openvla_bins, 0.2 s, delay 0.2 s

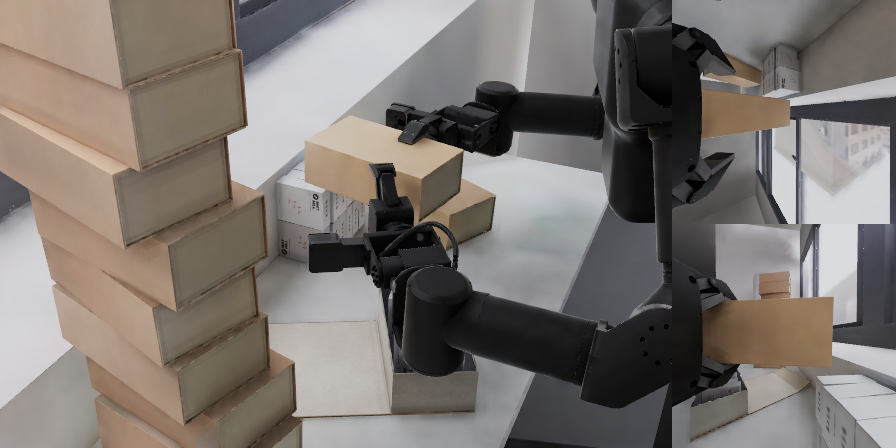R 110 -96 1398, -59 41 -70, 0 86 51, 75. L 58 -44 1309, -19 -50 84, 1 -86 -51, 106. Camera 850, 0 -86 -50

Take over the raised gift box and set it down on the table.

128 128 128 128 128 128 81 124 119 143 128 147 138 253
